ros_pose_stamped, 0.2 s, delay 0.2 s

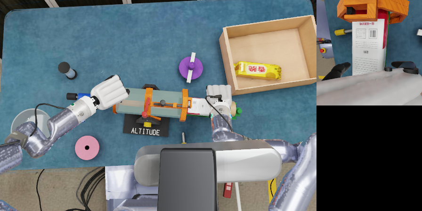R 381 -190 157, -21 23 -95, 97 -7 -23, 78, tips -32 59 154, -33 147 149, -39 82 102, -49 85 83, -67 89 77. L 416 144 225, 1 0 -100, 39 -92 0, 22, tips 38 82 140, 43 120 138, 48 81 97, 58 84 76, 74 85 68. Camera 220 1 1124, 17 0 -99, -3 -100 0
right_pose: {position: {x: 0.3807, y: -0.1900, z: 0.1567}, orientation: {x: -0.732, y: -0.663, z: -0.001, w: 0.156}}
right_gripper: {position: 0.0784}
right_thumb: {thumb_x: -0.0324, thumb_y: 0.0586, thumb_z: 0.1540}
right_index: {index_x: -0.0327, index_y: 0.1466, index_z: 0.1486}
right_middle: {middle_x: -0.0385, middle_y: 0.0815, middle_z: 0.1025}
right_ring: {ring_x: -0.0494, ring_y: 0.0848, ring_z: 0.0834}
right_little: {little_x: -0.0666, little_y: 0.0888, little_z: 0.0775}
left_pose: {position: {x: 0.4160, y: 0.1444, z: 0.2248}, orientation: {x: 0.979, y: 0.202, z: 0.005, w: 0.001}}
left_gripper: {position: 0.0220}
left_thumb: {thumb_x: 0.0377, thumb_y: 0.0820, thumb_z: 0.1401}
left_index: {index_x: 0.0432, index_y: 0.1199, index_z: 0.1376}
left_middle: {middle_x: 0.0480, middle_y: 0.0814, middle_z: 0.0966}
left_ring: {ring_x: 0.0579, ring_y: 0.0837, ring_z: 0.0759}
left_little: {little_x: 0.0742, little_y: 0.0852, little_z: 0.0684}

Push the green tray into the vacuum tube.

right_pose: {position: {x: 0.3788, y: -0.1872, z: 0.1634}, orientation: {x: -0.730, y: -0.665, z: 0.000, w: 0.158}}
right_gripper: {position: 0.0860}
right_thumb: {thumb_x: -0.0323, thumb_y: 0.0592, thumb_z: 0.1538}
right_index: {index_x: -0.0327, index_y: 0.1458, index_z: 0.1486}
right_middle: {middle_x: -0.0385, middle_y: 0.0815, middle_z: 0.1024}
left_pose: {position: {x: 0.4161, y: 0.1441, z: 0.2249}, orientation: {x: 0.979, y: 0.202, z: 0.005, w: 0.001}}
left_gripper: {position: 0.0093}
left_thumb: {thumb_x: 0.0378, thumb_y: 0.0818, thumb_z: 0.1403}
left_index: {index_x: 0.0432, index_y: 0.1195, index_z: 0.1375}
left_little: {little_x: 0.0743, little_y: 0.0852, little_z: 0.0685}
